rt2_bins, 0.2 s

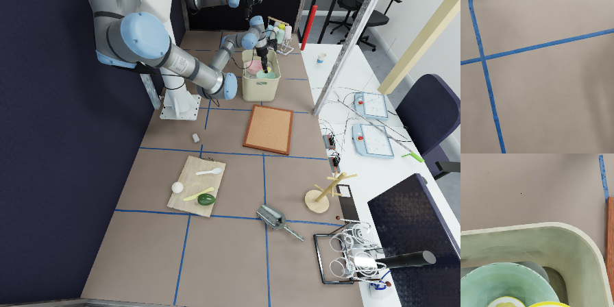R 600 144 242, 32 -1 -95, -6 -100 0, 59. L 467 690 317, 0 0 -100, -21 -98 0, 87. Camera 425 -1094 1037, -3 56 -83, 100 6 0

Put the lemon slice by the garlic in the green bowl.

0 130 138 129 127 127 131 125 128 128 128 128 128 128 0
